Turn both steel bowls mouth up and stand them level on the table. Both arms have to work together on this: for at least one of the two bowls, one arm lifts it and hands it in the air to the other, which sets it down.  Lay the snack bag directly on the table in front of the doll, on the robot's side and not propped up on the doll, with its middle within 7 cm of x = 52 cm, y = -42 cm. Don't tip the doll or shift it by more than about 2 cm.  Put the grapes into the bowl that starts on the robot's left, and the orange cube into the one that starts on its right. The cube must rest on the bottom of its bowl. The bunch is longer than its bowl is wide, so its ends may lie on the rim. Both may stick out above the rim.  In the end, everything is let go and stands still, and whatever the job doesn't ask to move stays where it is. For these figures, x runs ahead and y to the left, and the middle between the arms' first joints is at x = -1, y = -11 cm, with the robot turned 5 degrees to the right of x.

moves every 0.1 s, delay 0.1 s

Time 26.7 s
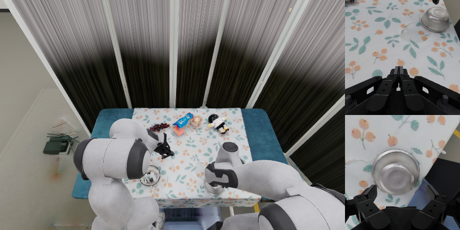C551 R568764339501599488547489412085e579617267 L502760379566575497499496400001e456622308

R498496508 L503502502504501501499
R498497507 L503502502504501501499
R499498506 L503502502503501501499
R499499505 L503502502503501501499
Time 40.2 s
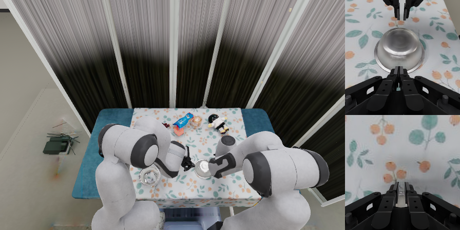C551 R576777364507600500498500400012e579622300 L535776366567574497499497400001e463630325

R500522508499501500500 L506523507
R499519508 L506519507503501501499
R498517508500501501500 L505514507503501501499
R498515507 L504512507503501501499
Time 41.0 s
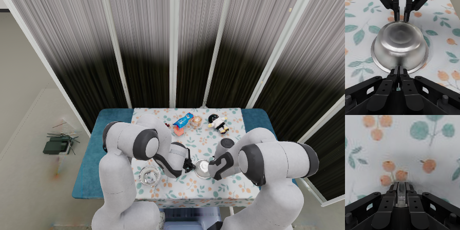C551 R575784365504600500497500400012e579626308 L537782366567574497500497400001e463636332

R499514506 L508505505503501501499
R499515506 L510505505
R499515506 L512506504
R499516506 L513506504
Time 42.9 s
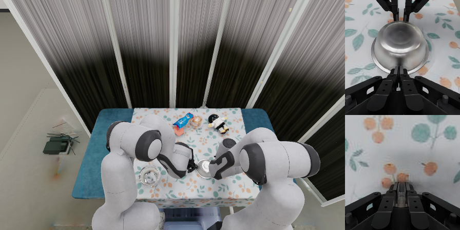C551 R576784365503600501497501400012e580626308 L541781366565576498499498400001e466636332

R499509498 L511498499
R499509498 L513498499
R499509498 L513498499
R499509498 L513498499
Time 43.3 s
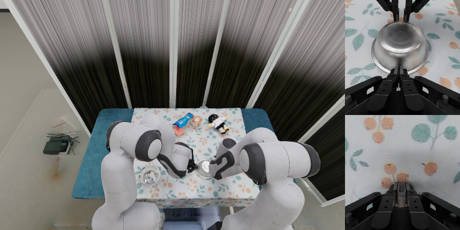C551 R576784365503600501497501400012e580626308 L541781366565576499500498400001e466636332

R499509498 L513498499502502500499
R499509498 L513498499502502500499
R499509498 L513498499
R499509498 L513498499501502499499
R499509498 L513498499501502498499
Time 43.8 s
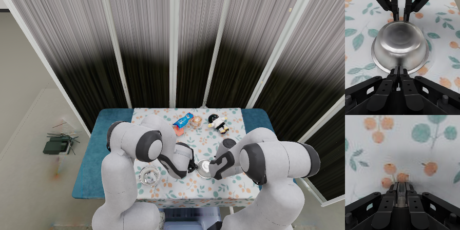C551 R576784365503600501497501400012e580626308 L541781366564576499500499400001e466636331

R499509498 L513498499501502498499
R499509498 L513498499501502498499
R499509498 L513498499501502498499
R499509498 L513498499501502498499
R499509498 L513498499501502498499
R499509498 L513498499501502498499
R498504499 L514498499501502498499
R497499499 L515497499501502498499
R496497498 L514497498501502498499
R494494496 L513497498501502498499
R493490495 L511496497501502498499
R491486494 L510496498501502498499
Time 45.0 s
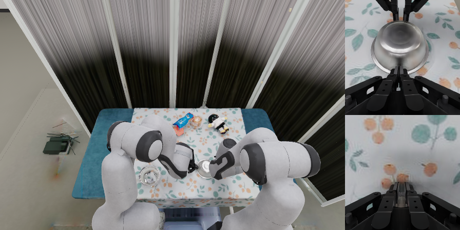C551 R577784365503600501498501400012e580626308 L541781366564577499500499400001e467636331

R489481495 L507496498501502498499
R486475496 L505496499501502498499
R484470498500499502500 L503496499501502498499
R481467498500499504500 L501497498501502498499
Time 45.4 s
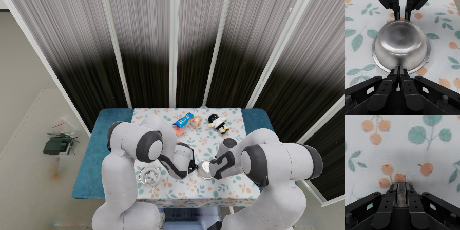C551 R577782364503600500497500400012e580624306 L541781366564577499500499400001e467635331

R478466499501499508500 L501498498501502498514
R476466500501499512500 L502499498500502497505
R475468500501497516500 L503500497500502497511
R474471501500495520500 L503501497500503497500
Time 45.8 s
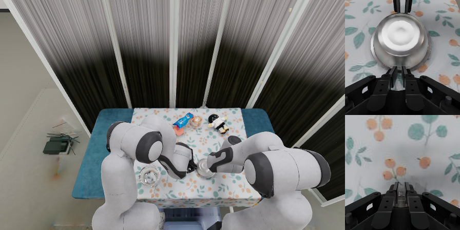C551 R575775365494600501496501400012e580621298 L539781366563577500500500400010e467635330

R475475500501492523500 L505500497500503497513
R474478502501490526500 L505500497500503497506
R474482504502489528500 L505499497500503497505
R475485505503489530500 L505499498500503497500
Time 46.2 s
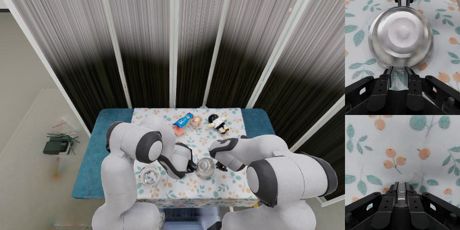C551 R573771364475597502501503400012e580620293 L538782366563577500500500400021e466635330

R476489505504489531500 L505499499500503497500
R479492506505489531500 L504499500501503497500
R486498506505491528510 L501499501501502498500
R492503505505493526510 L500498501
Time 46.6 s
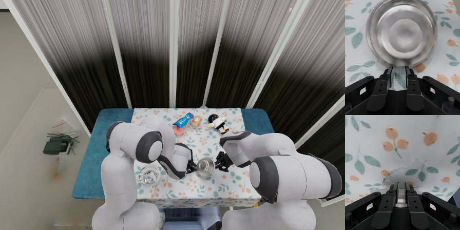C551 R568768363449586502510508401013e583620295 L539781365565576499499499400021e466635330

R497506502503495521522 L499497502
R501508500502497517515 L498496502
R501507498501498513531 L497495502
R500506497501499510521 L496494503
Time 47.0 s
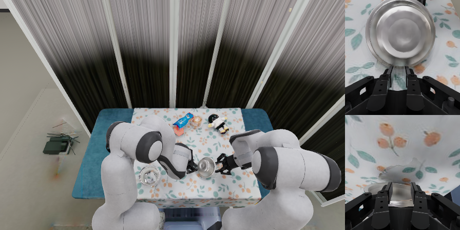C551 R568771360435576501513512402035e587623301 L540781365566576499499499400021e466635330

R498503494499502508536 L497493503
R496501491497505507530 L498493502
R492497490491510507533 L498493501
R489494488487515507524 L498494501
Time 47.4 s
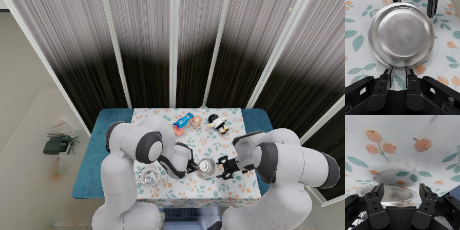C551 R569774356432573501510510401066e589624305 L540780365566575499499500400021e466634330

R488489492482518508514 L499495500
R488486496481520509505 L499495500
R487482501480520510500 L500496500
R487480505479521510500 L500496500
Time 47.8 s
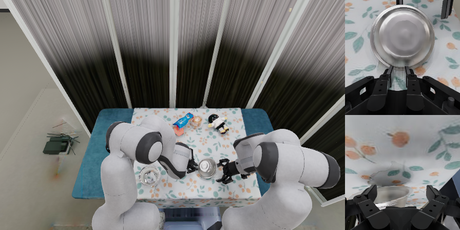C551 R567775353429570501494494400085e590624305 L541780365566575499499500400021e467634329

R486479507479520511500 L500496501
R485478509479520511500 L499496501
R487477513478520511489 L499496501
R490476517478520511489 L499496501
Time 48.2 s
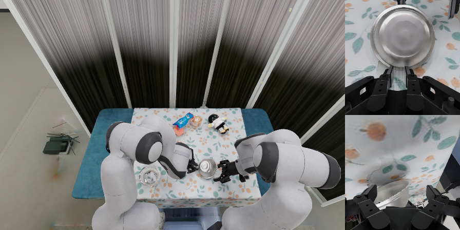C551 R564772352424565500476473407084e590624305 L541780365566575499498500400021e467634329

R492477520478519511483 L499497501
R493478522478518511492 L498497501
R495480522477518511484 L498497502
R496482522476517511490 L498497502
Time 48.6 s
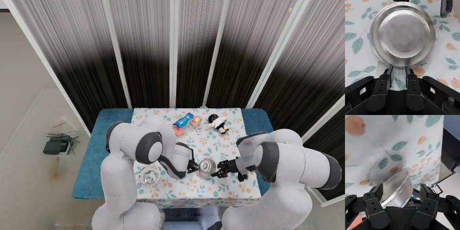C551 R562768355420560501463452421064e591625305 L541779365566575499498500400021e467634329

R496485521475517511482 L497497502
R496486520475516511490 L497497502
R496487519475515511482 L496497502
R495486518475515512490 L496497502
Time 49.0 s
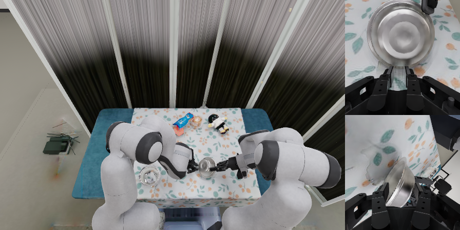C551 R561766359416555502455433442044e592625306 L541779365566575499498500400021e467634329

R493484518474515511481 L495497502
R491485518474515509489 L494497502
R486482517473514508481 L494497502
R484483517473514506489 L494497502
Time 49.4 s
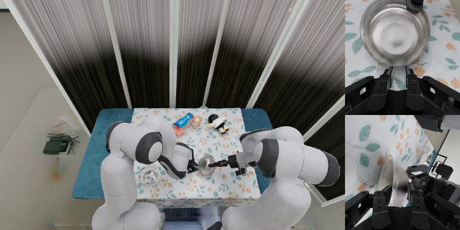C551 R560762361412548502454417467023e592626308 L541779365566575499498500400021e467634329

R475480514475513506482 L494497502
R474485512476511502490 L494497501
R469485507483507501488 L494498501
R467486503488504500490 L495498500
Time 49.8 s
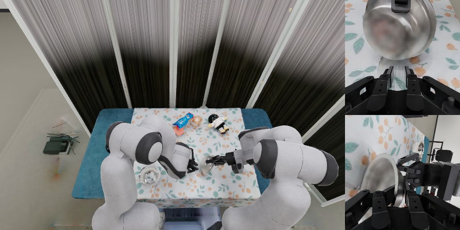C551 R554758365410544503456410493009e591626308 L541779366566575499498500400021e467634329

R469486502494502500493 L494499499
R471484502497501500493 L493500499
R480483502498501500493 L489500499
R488483502 L486500500
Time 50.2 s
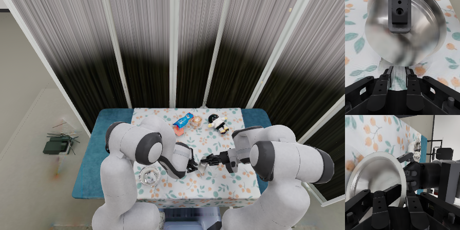C551 R546758365410544501456410500007e588625307 L540779366566575499498500400021e466633328

R494480502 L486499500
R497478502 L487498500
R498477502 L488497499
R498476501 L490497498
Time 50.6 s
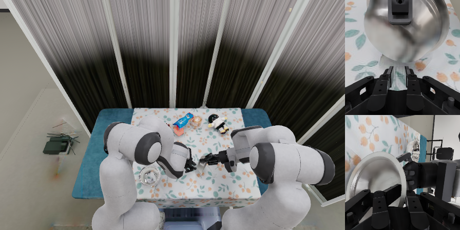C551 R545756365410545501455410500007e587624305 L537779366566575499498500400021e466633328

R499476500 L490497498
R499476499 L490497498
R499478499 L491497499
R499481498 L493498499
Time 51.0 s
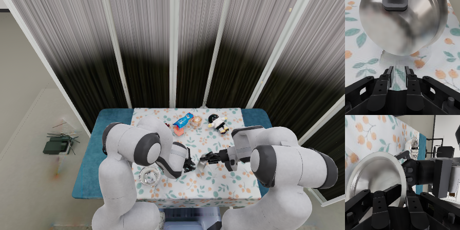C551 R545753366411545503455411500007e587623303 L536778366566575499498500400021e465632327

R499483497 L494498499
R498485497 L495499499
R498486497 L496499499
R499486497 L496500499
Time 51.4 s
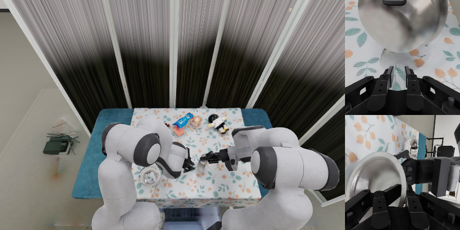C551 R545752366411545503455411500007e586623301 L535778366566575499498500400021e465631326

R499486497 L496500499
R499486498 L496500499
R499485498 L496500499
R499485498 L496500499
R499485498 L496500500
R499485498 L497499500
R499486498
R498486497
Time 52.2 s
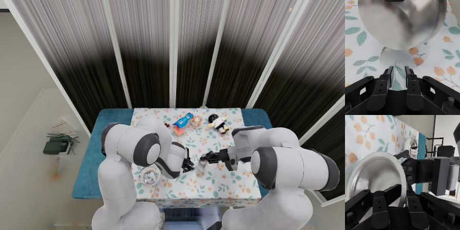C551 R545751366411545503455411501007e586623301 L534778366566575499498500400021e465631326

R498490498
R498493497
R498495497
R498496497
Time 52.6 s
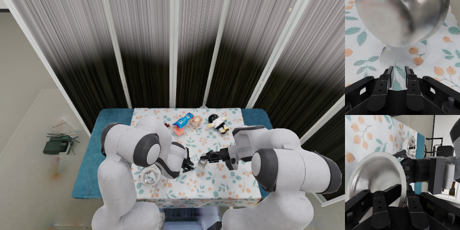C551 R545750366411545503455411501007e586622299 L534778366566575499498500400021e465631325

R498496497
R498495497
R499496498
R499497499
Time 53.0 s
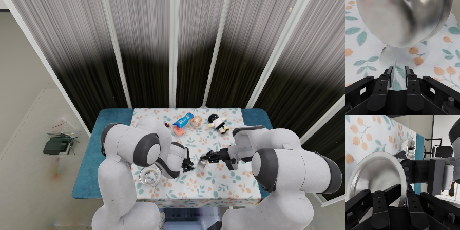C551 R545749366410544502456410501007e586622299 L534778366566575499498500400021e465631325

R499498499
R499498499
R499498499
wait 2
R499499501506497499493 L498497502501503501534
R499500502512495499493 L495493504502505502534
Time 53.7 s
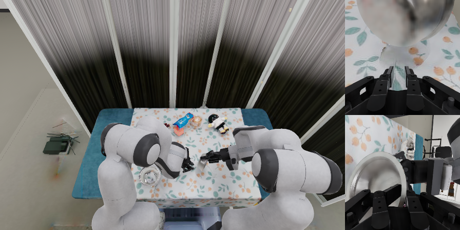C551 R545749366410544502456410501007e586622299 L534778366566575498498500400022e465631325

R499502505525489497493 L490487508504509503531
R500504506535485496493 L486481511506511504522
R500506508542482494493 L481475515508514505513
R500507510547481493493 L477470516509517506500
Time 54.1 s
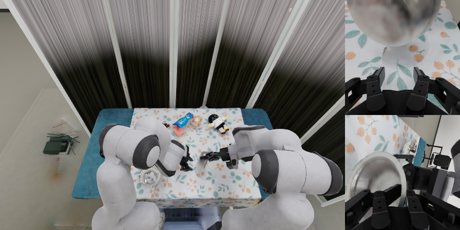C551 R545748366411545502456413476007e586621298 L532775368563578495487504401053e464629322

R499508512550480492493 L476467516510518507500
R498507513552480492493 L475466516510519507500
R497507512552480492493 L477465513511519507500
R497507511552480492493 L479465511511520507500
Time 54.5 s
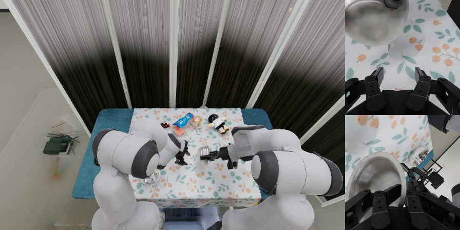C551 R545749368412548505462439431007e585621297 L525766373556582490468511406055e464624313

R497508511551480492493 L481465507511520508500
R498508511551481493493 L483465505511520508500
R498508511549481492493 L484465502511520507500
R497508512548482492493 L485465501511520507500
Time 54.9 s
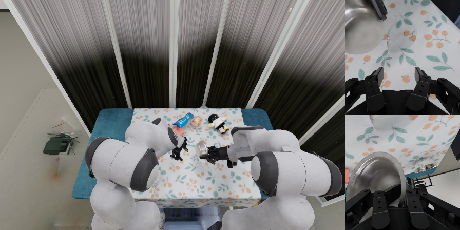C551 R545749370413548511479483404007e584621297 L519756376547587488447517417055e464620303

R496509512546482490493 L485465501511520507500
R494509512545481489493 L485464501512521507500
R493510512545480487493 L485464502512523506500
R492510512546480486493 L485464502512523506500
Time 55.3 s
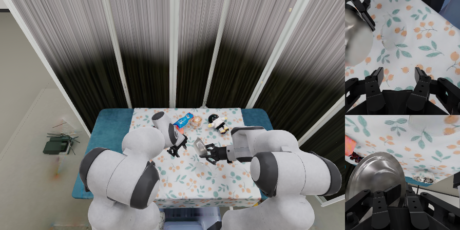C551 R544750373414549515499528404007e584621297 L515746375537592488431519430055e465618292

R492510512547479486493 L485464503512523506500
R493509512548479485493 L486464504512524506500
R494509511549478484493 L491465504512524505500
R494509511550478484493 L495466505512524505500
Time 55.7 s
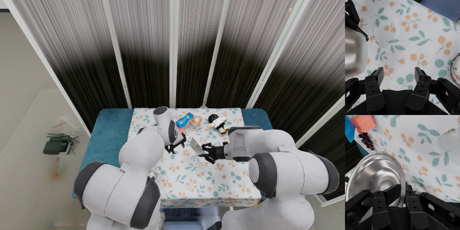C551 R542751375416551520524567430007e583621297 L510737375527596490416518449055e466617281

R493509510549478484493 L505469505512524505500
R493509510549479484493 L513472505512524505500
R494510510547479485493 L523478505511523504500
R494510510545480485493 L529482504509521504500
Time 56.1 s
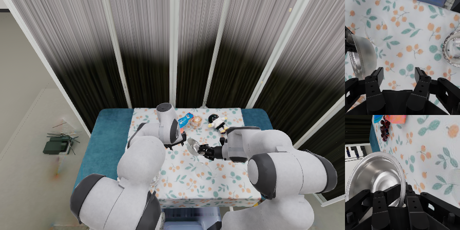C551 R540751378418551526546586477007e582621297 L508729375518598496406516469055e467618274

R495511509537484487493 L529487504507518503500
R496512508530487489493 L527490505506516502500
R497513506519493492493 L520493506505512500500
R497513505511496494493 L515495507503508498500
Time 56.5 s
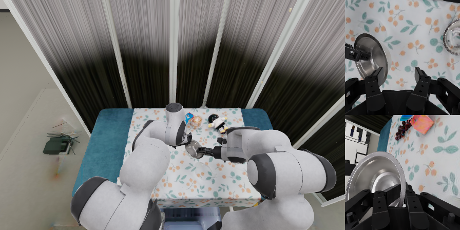C551 R539751379418549530555582517007e581621297 L513726375512599500402512484055e468618271

R498512505505499496493 L512496508503506498500
R498512505503500497493 L511497508502505498500
R498511505502501497493 L511497508502504498500
R498511505502501498493 L512497508502504497500
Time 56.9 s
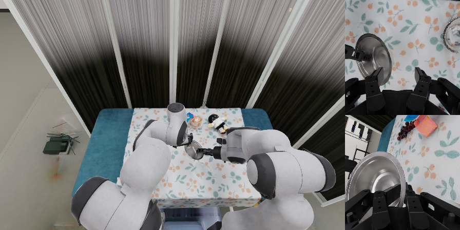C551 R539751379418549530556580523007e581621297 L514726374512599500402512486055e468618271

R498511505502501498493 L512497508502504497500
R498511505 L512497508502504497500
R498511505 L512497508502504497500
R498511505 L512497508502504497500
R498511505 L511497507502503497500
R498511504 L510499505501502498500
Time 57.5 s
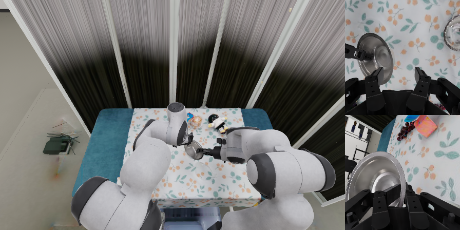C551 R539752380418549531556579524007e581621298 L514725375512599501401512489055e468618271

R499508504 L508501503
R500504504 L506502502
R501501505 L505502501
R501500506 L504501501
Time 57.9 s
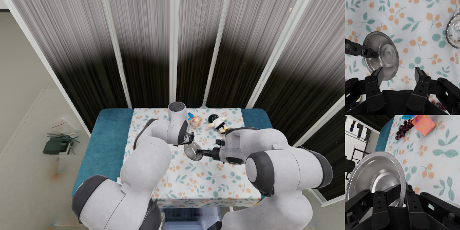C551 R538754379419549531557579524007e581622300 L516724376513599501401513490055e468618272

R501499505 L504501501
R501500505 L504501501
R501500505 L504501501
R501500505 L504501501
R501500505 L504501501
R501500505 L503501501
R501500504 L502501500
R501500502
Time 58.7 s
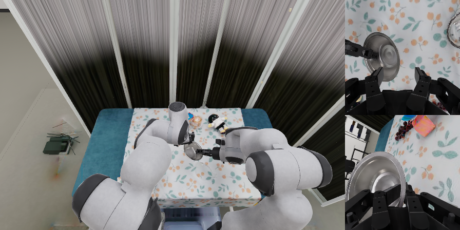C551 R538754380419550532557578524007e581622300 L516725376513599501401513490055e468618273

hold
hold
hold
L502507495501497498500
L503514490501495497500
